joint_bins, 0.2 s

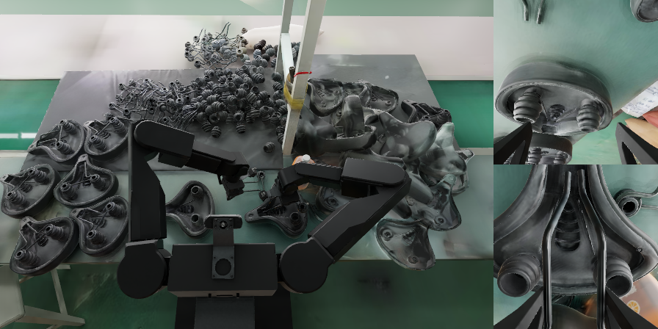R joints -97 51 115 -118 -70 35 71, 313 -220 130, 2 -7 -100, 97 24 1, 49. L joints 104 -6 -118 104 113 23 -79, 336 17 159, -15 31 -94, -91 -42 1, 73. Camera -151 -47 1166, 51 -2 -86, -1 -100 1

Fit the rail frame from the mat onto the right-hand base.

128 128 128 128 128 128 128 76 128 134 128 115 125 112 137 189
